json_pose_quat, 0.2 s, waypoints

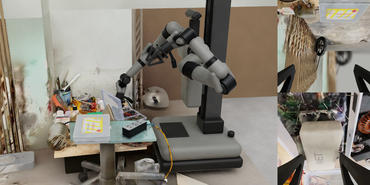R 432 -330 38, 30 11 -95, -32 95 1, 55. L 275 242 538, 78 -2 -63, 2 100 -1, 89. Camera 489 1797 946, -10 -93 -34, -99 10 0
{"right": {"position": [0.432, -0.330, 0.038], "rotation": [0.159, -0.160, 0.974, 0.030], "gripper": 0.055}, "left": {"position": [0.275, 0.242, 0.538], "rotation": [0.430, 0.007, 0.903, -0.007], "gripper": 0.089}}

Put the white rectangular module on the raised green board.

{"right": {"position": [0.432, -0.329, 0.035], "rotation": [0.160, -0.160, 0.974, 0.029]}}
